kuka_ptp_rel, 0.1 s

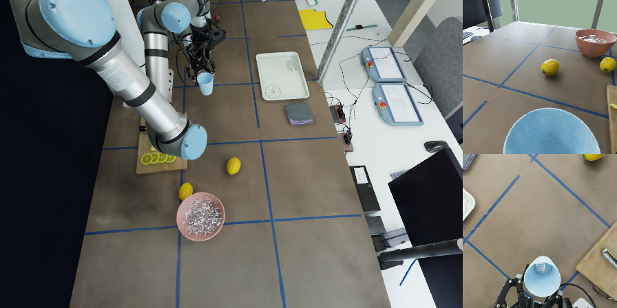R joints 40 -51 134 -133 119 110, 346 -187 352, -2 7 -100, -76 -65 -2, 36. L joints -15 -135 -88 -145 -88 -14, 335 -161 180, 25 -74 -62, -95 -33 1, 74. Camera 405 -1012 1057, 3 46 -89, 100 -7 -1

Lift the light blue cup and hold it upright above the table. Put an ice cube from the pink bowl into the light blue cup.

R: GRIP(35.6)
L: GRIP(33.8)
